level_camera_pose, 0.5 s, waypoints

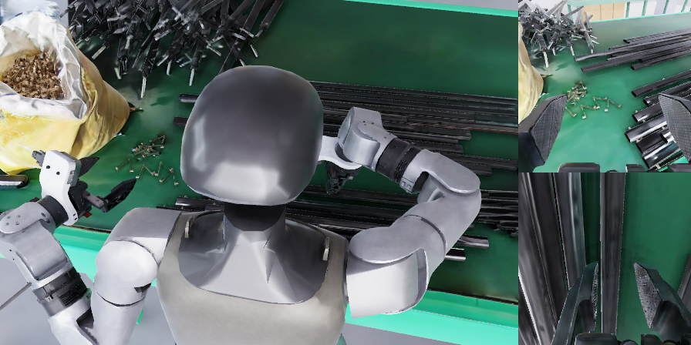R 133 683 470, -16 99 5, 13 -3 99, 31. L -252 567 420, 52 26 82, 84 0 -54, 82. Camera 715, -1 81 59, 100 1 0
R533671367484599505513497599031 L437642355552526582584500446082

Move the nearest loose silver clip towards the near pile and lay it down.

R534659367483598504513498599031
